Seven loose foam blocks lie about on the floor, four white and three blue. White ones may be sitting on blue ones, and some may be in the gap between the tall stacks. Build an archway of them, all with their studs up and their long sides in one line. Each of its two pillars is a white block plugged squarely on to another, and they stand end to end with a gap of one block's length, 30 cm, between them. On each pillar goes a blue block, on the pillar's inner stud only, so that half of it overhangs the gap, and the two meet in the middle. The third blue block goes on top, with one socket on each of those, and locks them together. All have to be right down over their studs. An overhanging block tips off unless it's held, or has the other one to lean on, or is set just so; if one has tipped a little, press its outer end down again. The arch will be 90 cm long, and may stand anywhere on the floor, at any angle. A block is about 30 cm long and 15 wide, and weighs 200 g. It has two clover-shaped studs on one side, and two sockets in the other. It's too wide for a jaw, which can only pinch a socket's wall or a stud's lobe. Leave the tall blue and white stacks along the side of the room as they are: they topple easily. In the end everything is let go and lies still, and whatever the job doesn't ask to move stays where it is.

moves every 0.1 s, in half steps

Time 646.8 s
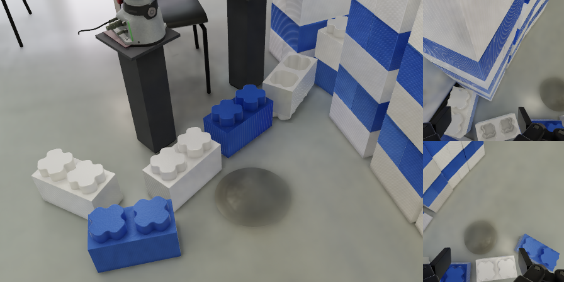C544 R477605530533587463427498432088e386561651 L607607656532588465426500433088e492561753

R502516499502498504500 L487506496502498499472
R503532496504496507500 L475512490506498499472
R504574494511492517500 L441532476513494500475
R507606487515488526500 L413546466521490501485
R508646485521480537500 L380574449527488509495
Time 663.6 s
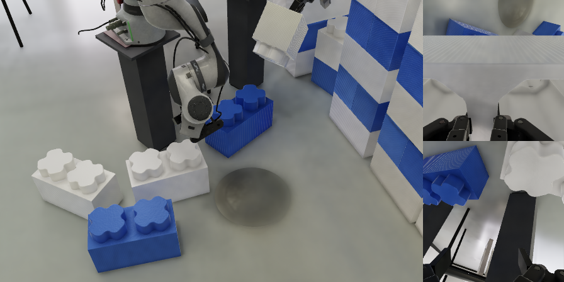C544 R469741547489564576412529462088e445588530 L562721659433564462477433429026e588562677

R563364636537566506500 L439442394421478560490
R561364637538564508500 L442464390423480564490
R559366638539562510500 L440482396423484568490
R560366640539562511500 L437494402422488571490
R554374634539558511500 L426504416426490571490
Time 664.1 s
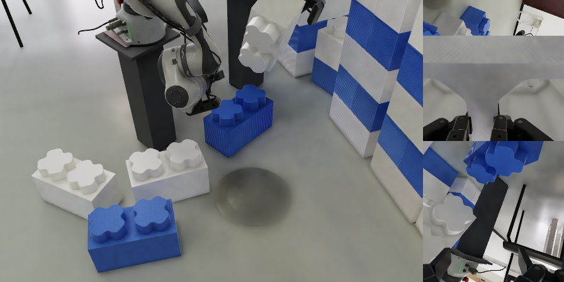C544 R485720570524542587407535509088e434580531 L549712642423513437516409462026e605582682

R549380628537556511500 L418508427431490571490
R537398609532546511500 L418510441444490562490
R528416596526538511500 L423508449454488555490
R516444575517526512500 L443504462465488542490
R508466561508516512500 L461496473472490530490
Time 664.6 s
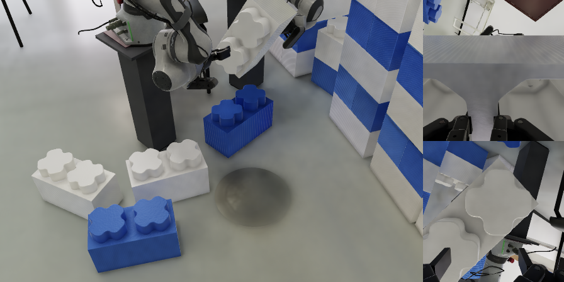C544 R495704587549524584414529542088e426575533 L531714633429472435548414484026e613616683

R497482542503506510500 L488492481480492517490
R489490526498502510500 L507486487482494509490
R486494516496498509500 L518484491484494504490
R483496511496498509500 L520480495484494504490
R483496511496498509500 L518480495486496503490
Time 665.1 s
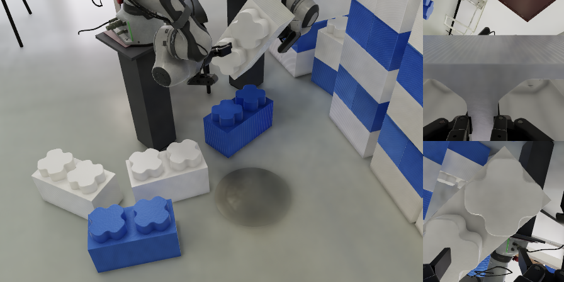C544 R497703590551523583415527544088e425574534 L529715632432467435553416487026e613623684

R483496511496498509500 L513480495486496503490
R485496510497498508500 L512486496487496502490
R488496508498498505500 L505492497492496502490
R495498503
hold
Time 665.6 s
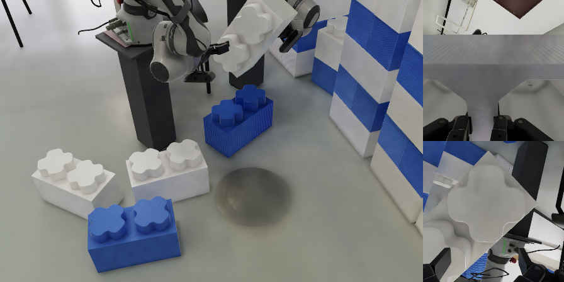C544 R494702591549526583414526543088e426571535 L531713632434462435554416493026e613624686

hold
hold
hold
hold
hold
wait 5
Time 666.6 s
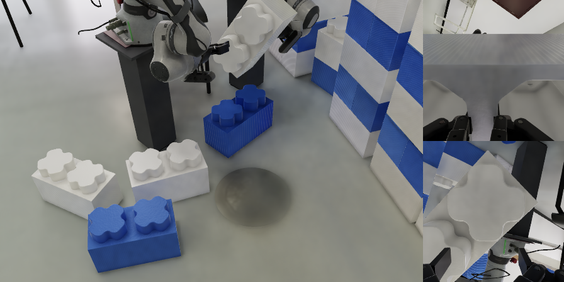C544 R494702591549526583413525543088e426571536 L531713631434462435554416494026e613625686

hold
hold
hold
hold
hold
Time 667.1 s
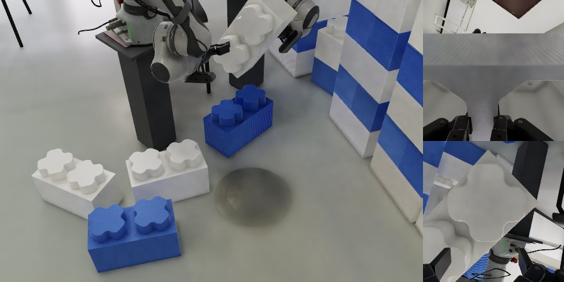C544 R495702591549525583413525543088e426572535 L531713631434462435554416494026e613625686

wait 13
R503502510
R510506520
R523514536502496499500
R533520548
R543526559502496499500
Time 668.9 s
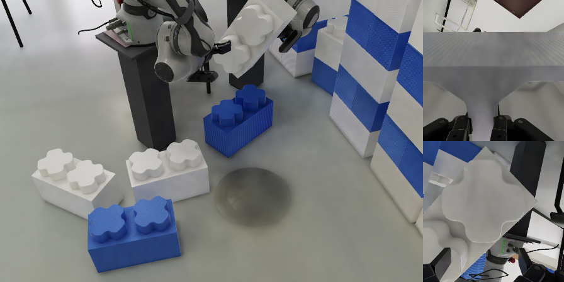C544 R496703595547525585412524541088e428574534 L530713632434462435554416493026e613625686

R550526562
R550526564
R550524562
R543520554
R537516546500504496500
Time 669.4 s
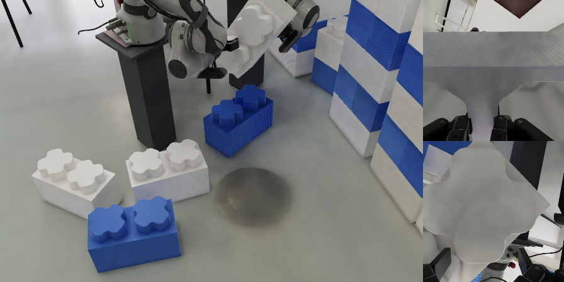C544 R503707606544525586411523539088e434580531 L530713632434462435554416493026e613625686

R526510529500504496500
R520506517498504496500
R516504505498506496500
R514504502497506495500
R514502502497506495500
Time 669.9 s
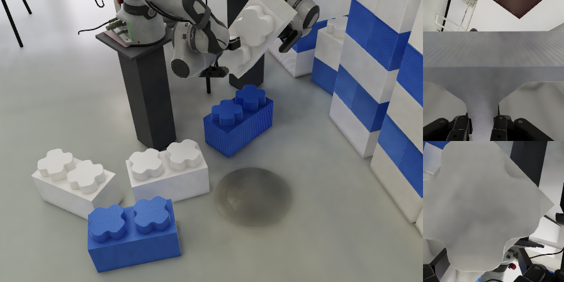C544 R504708608545524586411523540088e435583530 L531713632434462435554416493026e613625686

R514502502497506495500
R511502504
R506500504
hold
hold
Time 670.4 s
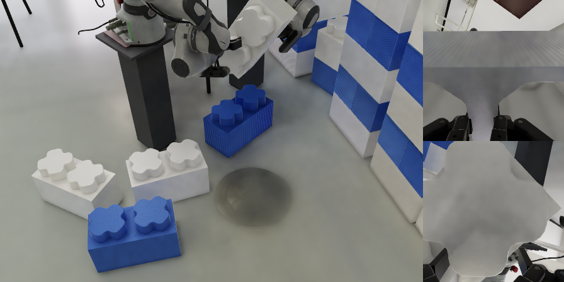C544 R506708609546524585412525541088e435584529 L531713632434462435554416493026e613625686

R501498497
R498498496
hold
hold
hold
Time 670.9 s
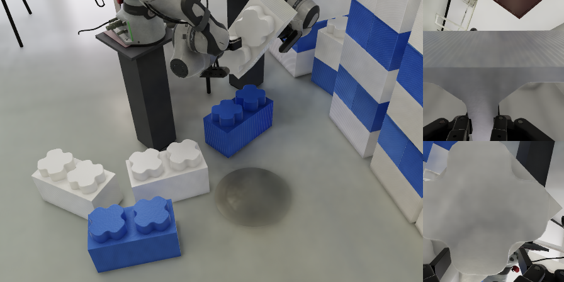C544 R506708608548524585413525542088e434584529 L531713632434462435554416493026e613625686

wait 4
R504504498504494500500
R508508494508492498500
R510510493510490497487
R511512495511490499487
R505514497510492502460
R500512500508494503460
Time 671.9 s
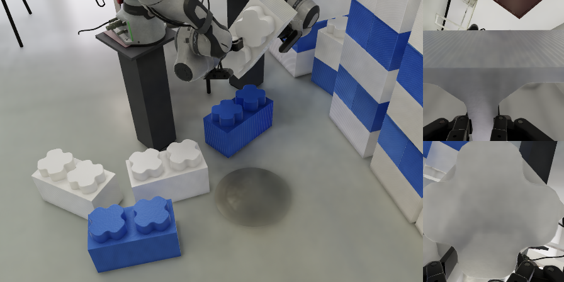C544 R508709608546521586412527540068e435586528 L531713631434462435554416493026e613625686

R496510500508494503460
R496506500508494503460
R497504499508494503460
R497504499506496504460
R498504501506496504460
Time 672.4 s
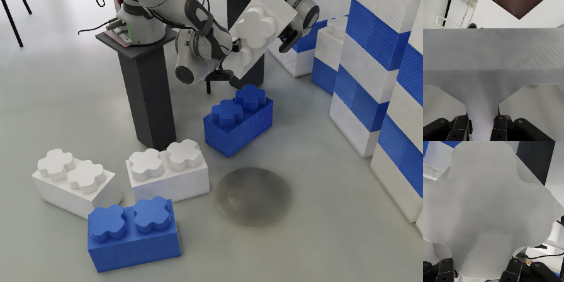C544 R508710607545520587412526540054e436588528 L531713631434463435554416493026e613625686

R496502502504498503460
R496502502
R496502504
R496500504
R496500504
R496500504
R497500504
R497500504
R497500504
R496500502
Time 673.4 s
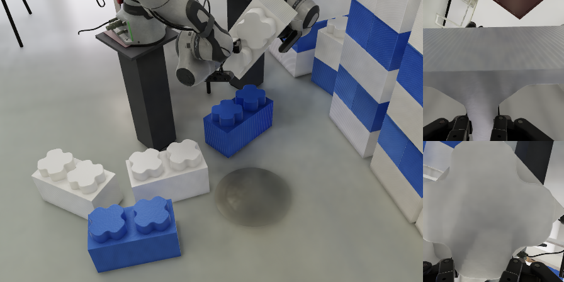C544 R508710607544519588411524540054e437588528 L530713632434463435554416493026e613624686

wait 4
R500500496497498495490 L502500495497500495490
R502498490495498489490 L502500490495498489490
R505500479488496481490 L504498482490496480490
R508502471484494472490 L505496475486494471490
R511502461481494463490 L507492465482492464490
R513500455477494455490 L507490461479492459490
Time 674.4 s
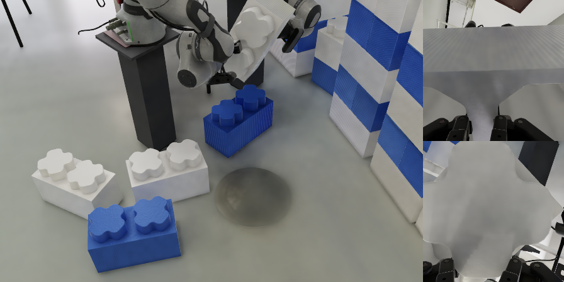C544 R508711604543521588413537533053e436588528 L530714629430466437542409502026e613622685

R518498451476492449490 L506486459477490455490
R518498448476492447490 L507484456478488453490
R520498447476492445490 L507484456478486453490
R523498448476492445490 L508484458477486451490
R523498452479492446490 L507486461481486454490
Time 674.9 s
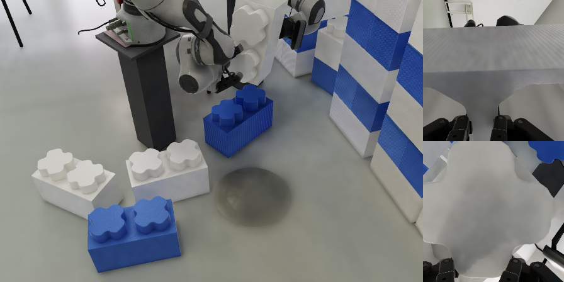C544 R509713596543523587426564520054e433589527 L531713621425476438515403520026e613614683

R524498454480494447490 L508488462482486455490
R522498460483494453490 L508488467485488461490
R522496464485496458490 L508490471485490467490
R520494472490498467490 L509490478490490476490
R518494478494498474490 L507492483495492482490
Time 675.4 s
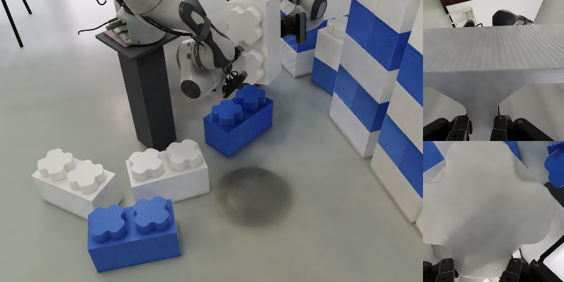C544 R511713590544523587441580509053e430591526 L531712617424485437492405531026e612607683

R514494484497500481490 L507492487500492491490
R513494487497502486490 L506492490502494495490
R512494489499502489490 L506494490504494498490
R512494489499502489490 L506494490504494498490
R512494489499504489490 L506494490504494500490
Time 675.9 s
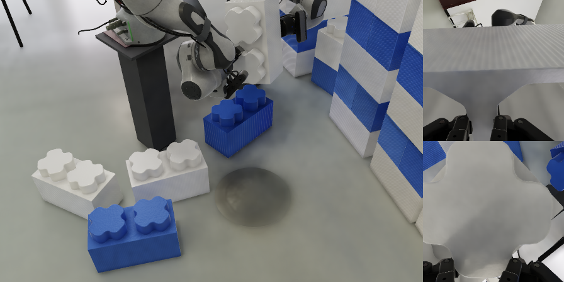C544 R511713589544523587443582507053e430592526 L531712616424487436489406533026e612605683

R511494490500504491490 L504494491504496500490
R510494493500502491490 L504496494
R508496494501502493490
R507496496499500494490
R505496497
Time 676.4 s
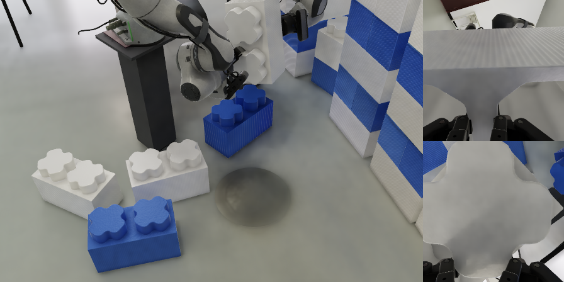C544 R512713588546521586446584508053e428593526 L533711615425488435487406532026e612603682

R504496498 L495504503
R502496499 L496504504
R502496499 L496504504
R502496499 L496504504
R503496501 L496504504
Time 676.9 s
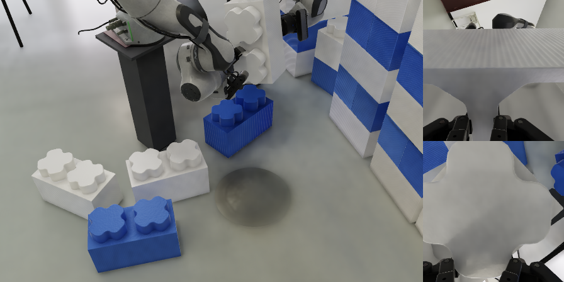C544 R512713588545521586447584507053e428593526 L532710615425488435488406531026e612603682

R503496501 L497504504
R503496501 L497504504
R503496501 L496504502
R503496501 L496504502
R503496501 L498502501
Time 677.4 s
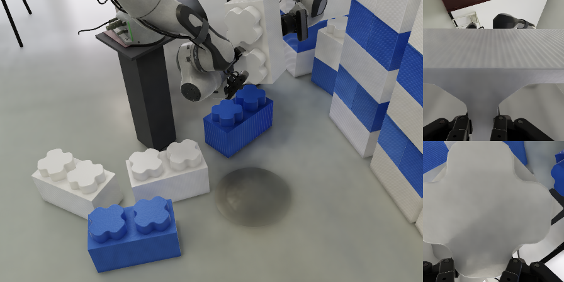C544 R512713588545521586447584507053e428593526 L532710615425488435488405530026e612603682

R503496501 L500500500
R503496501 L500500500500500500534
R503496501 L500500500500500500534
R503496501 L500500500500500500533
L504500498498500496525
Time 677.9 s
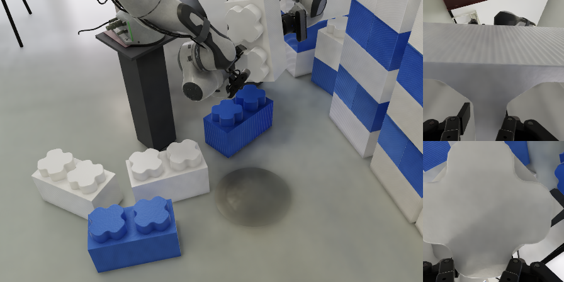C544 R513712589545520587448585507054e428593526 L531710615425488435490405529049e612603682

R493506495 L508500498496498497515
R491508496 L510500497496498497506
R491508496 L510500497
R493508495 L510500497
R494506496 L508500498
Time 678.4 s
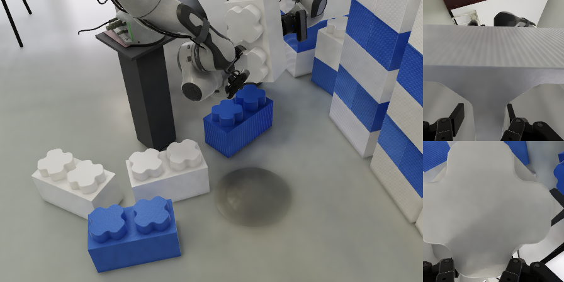C544 R513712588545520587448585507054e428593526 L532711615425488435489405530059e612603682

R496502497 L504498500
L503498501
L501498502
hold
L511498512
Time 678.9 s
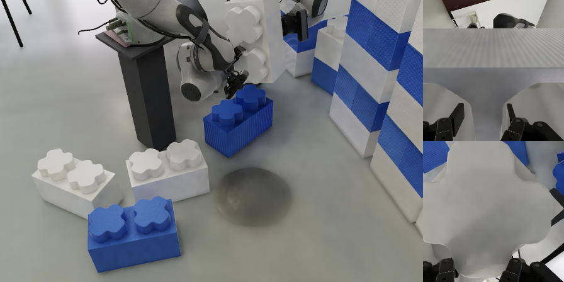C544 R512713588546521587447585508054e428593526 L533711615425488435488406530059e612603683

L521500523
L543504541
L562506556
L575508568512502501500
L577508573523506502500
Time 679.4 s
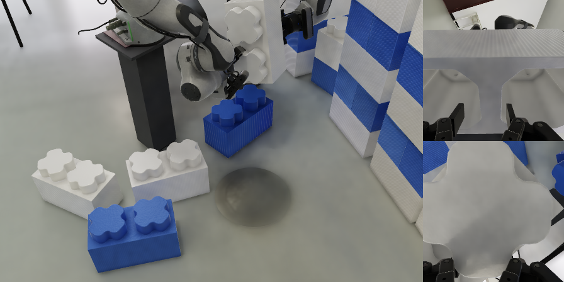C544 R512713588546521586447584508054e428593526 L541714623426490434487405529059e613602686

L564504573547512501500
L552498568566516498500
L534488559584514493528
L519482555595514488528
L514472549600506485525
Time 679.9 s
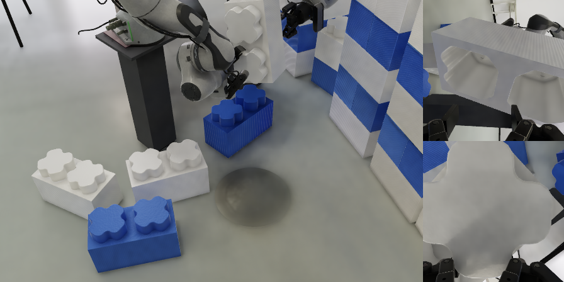C544 R512712588545521587447584507054e429593526 L551716635422516439487401491077e607585686

L514462545601500482516
R511506495496500504490 L517456547597488484506
R521510489491500509490 L524450551594480486500
R545524477476500519490 L533448560590470488500
R563532470465500529490 L540448570586462488500
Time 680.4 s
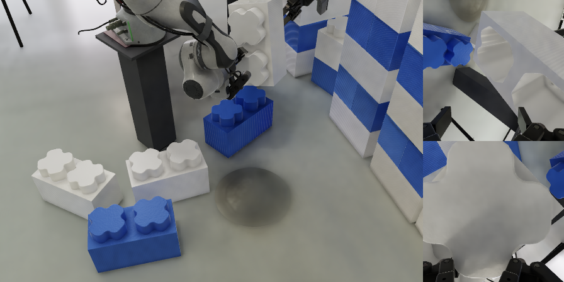C544 R515715586545528585442582504054e433591527 L556710643428552454485423438088e587558682

R587550467453504544490 L549452578581454488500
R598562468447506554490 L556456588577448488500
R605578476448512562490 L567460592572446488500
R605590482450516566490 L573464591569444485500
R603600486457526565490 L583470579565446483500
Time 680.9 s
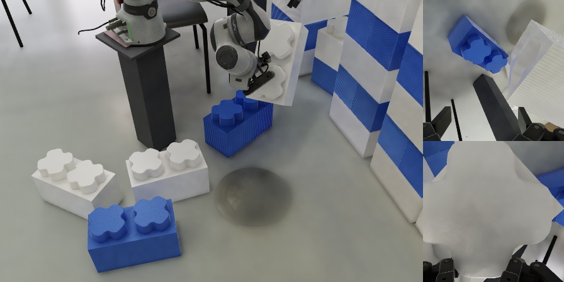C544 R534727583533566568417555487054e457583537 L568705658444575464506460409088e569543690

R597612484458534564490 L589474569563448482500
R588622484460540558490 L594480558559450479500
R582628485460544554490 L600486548558452477500
R580634489459548548490 L605494543555454476500
R576642495459548543490 L609500539553454476500
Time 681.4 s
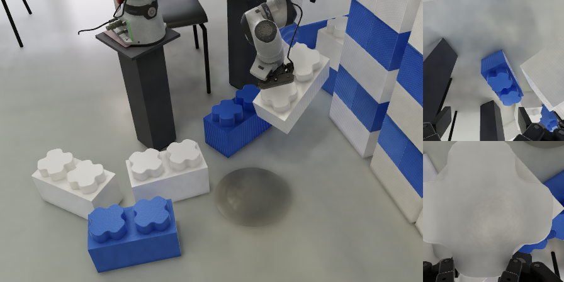C544 R550744584517589542402519500054e487586560 L586703669462591481530493405088e561539695

R572656500458550537490 L618508539549454473500
R567664500458548532490 L630514539545454470500
R560668499458548528490 L642530547543452469500
R555670494458546524490 L653544555540450468500
R550662493463542519490 L661562562536446468500
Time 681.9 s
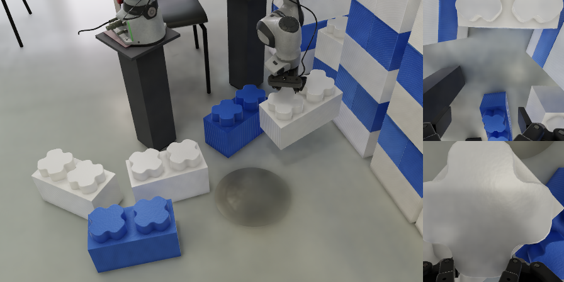C544 R562765590507599516404502528053e506602593 L609705678482598499556509418088e565541693

R545656491466538517490 L668576565531442469500
R537644488471530514490 L671592559525438469500
R529634483477522512490 L673602554520434472500
R517622476482512509490 L672614543513432478500
R505614470488506506490 L673622536508432480500
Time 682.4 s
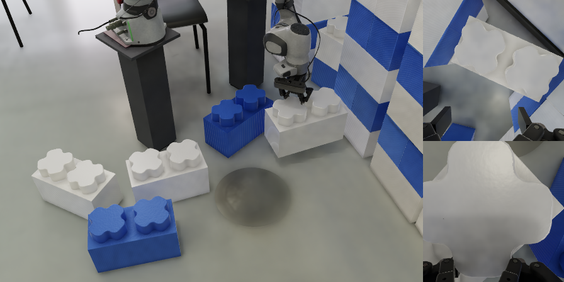C544 R570783594502600501411501545053e507623615 L637718689497600507584506446088e583555683

R495606464492502506490 L659632522503438485500
R488600463494498505490 L648640513500444487500e624650489
R484592463496496504490 L615638502497458490500e606642498
R481584467496496504490 L589632499497468490500
R478570471496496504490 L561608496496478493500
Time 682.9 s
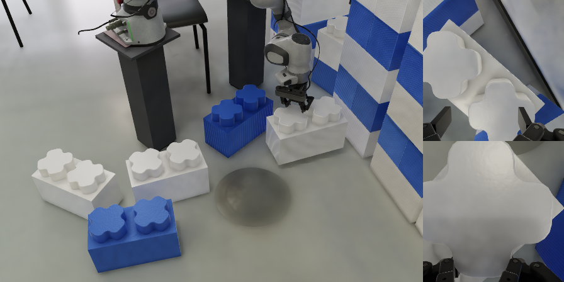C544 R572793593502600499411502546053e505635615 L657738692499600507595503470088e601575680

R478556471496496506490 L541586493499484494500
R478546471496496506490e491540469 L530554489499488494500
R476540470496496506490e494534470 L524530490499490494500
R474538471498496505490 L520514490499492494500
R471540474 L516508492497494495500
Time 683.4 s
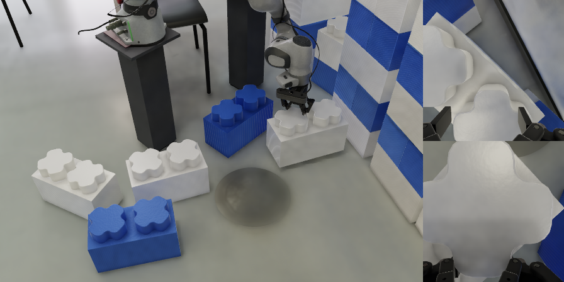C544 R572795591501600498411502546053e504638614 L660746692500600507596502473088e605584680

R474536480 L514506493497494495500
R483528488 L512506492497494495500
R495514498 L509506495498494496500
R503502505 L505506497
R506494508 L504504498
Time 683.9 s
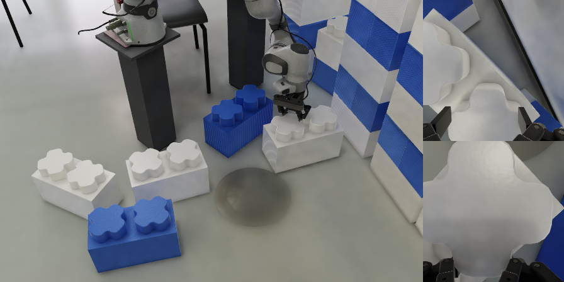C544 R569800589499600498411500545053e503642611 L661747691501600506597500475088e606584680

R504492504
R500494500
R496494497
R496496497
R496496497
R496496497
R496496497
R496496497
R496502497
R497508499
R497510499
R498510501
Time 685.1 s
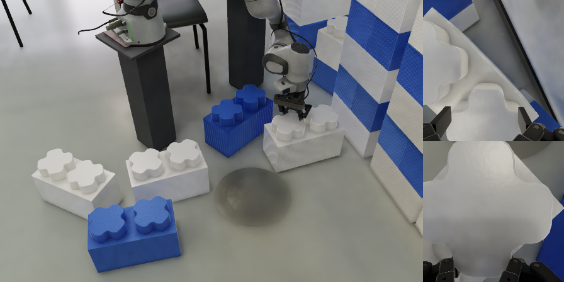C544 R569800590499600499411500545053e503642611 L661747691502600506597500476088e606585680

R498510501499500503535
R498510501499500503535
R497510499499500503535
R497510499499498503527
R499510498499498503517
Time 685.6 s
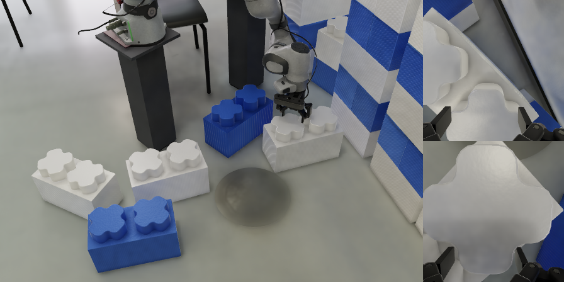C544 R569800590499600498411500545084e503642611 L661747691502600506597500476088e606585680

R497510499499498503507
R500510500
R501508502
R503506501
hold
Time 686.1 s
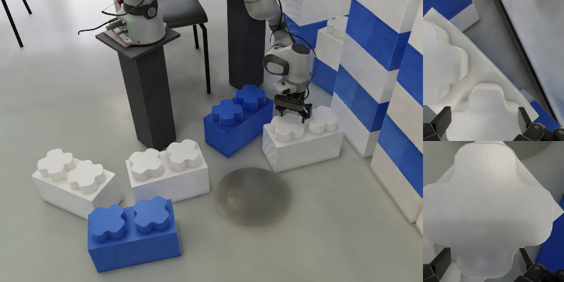C544 R569801590498600498411499545088e502644611 L661747691502600506597500476088e606585680

hold
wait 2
R498484501
R498470501
R498440501
R496412502e531394500
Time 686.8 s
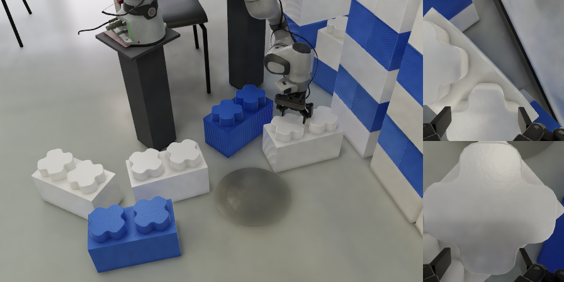C544 R570799589499600498411500545088e503642611 L661747691502600506597500476088e606585680

R483390497502502499500e536364495
R469376496
R421382486510506502500
R379388474515506503500
R335406458521510505500
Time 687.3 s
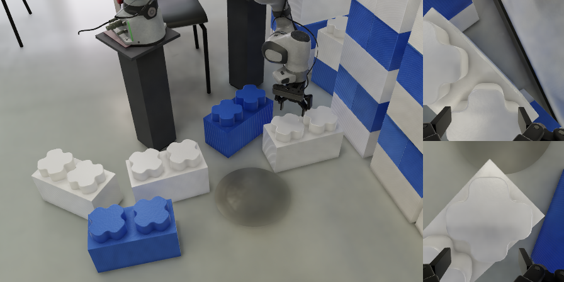C544 R564785584498600498413499548088e507624607 L661747691502600506597500476088e606585680

R309418447522514504500
R297428444521516505500
R293434446519516506500
R296440451514514506500
R301444453512514505500
